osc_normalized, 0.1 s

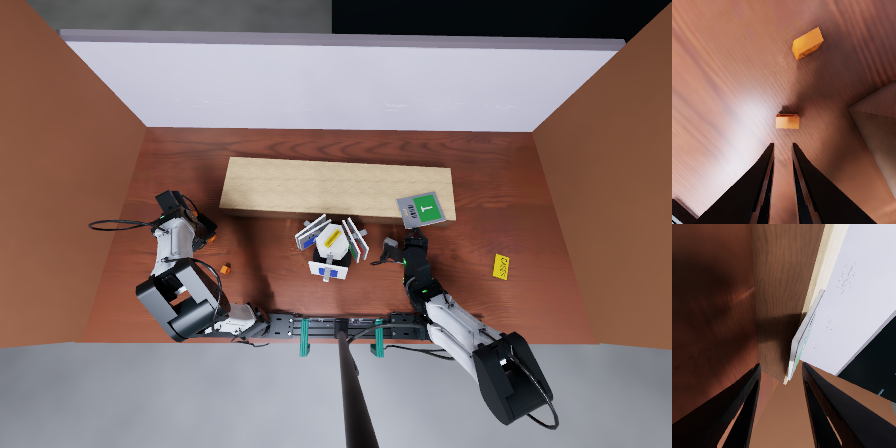R 280 -235 82, 88 -23 -43, 46 11 88, 44. L 269 449 73, 15 20 -97, 81 -58 1, 17. Camera 23 32 896, 34 -1 -94, 1 -100 1

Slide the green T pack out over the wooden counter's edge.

[0.040, -0.005, -0.006, 0.001, -0.010, 0.003, 0.12, 0.000, 0.000, 0.000, 0.000, 0.000, 0.000, 0.68]
